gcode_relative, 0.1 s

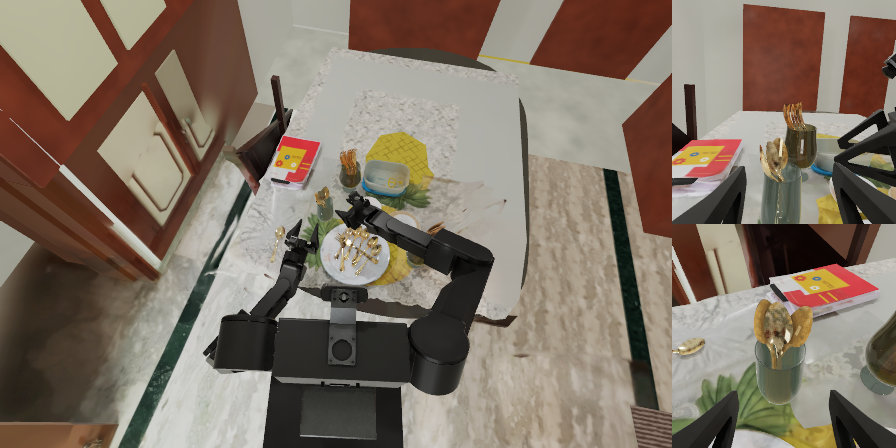R 548 -1 167, 59 70 -40, 78 -63 4, 59. L 454 116 196, 94 -26 23, -28 -96 8, 56. Camera -132 13 1248, 49 1 -87, 4 -100 1

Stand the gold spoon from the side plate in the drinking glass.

T1 G91 G1 X-2.4 Y-1.6 Z0.7 A0.0 B0.0 C0.0 S59.6
T2 G91 G1 X0.0 Y0.0 Z0.0 A0.0 B0.0 C0.0 S56.2
